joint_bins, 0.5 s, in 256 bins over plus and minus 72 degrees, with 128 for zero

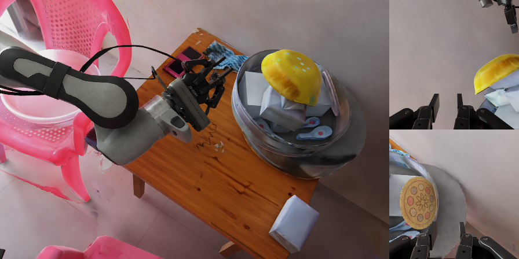R joints 25 -21 -33 -136 -17 143 -12, 550 -567 363, 45 -6 -89, 19 -97 16, 36. L joints 20 80 -77 -118 -156 119 -81, 515 -113 318, 70 -67 25, -44 -67 -60, 30. Camera 0 0 864, 51 -9 -86, 9 -98 16

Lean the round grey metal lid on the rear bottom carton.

128 128 128 128 128 128 128 103 129 129 127 128 128 129 129 86
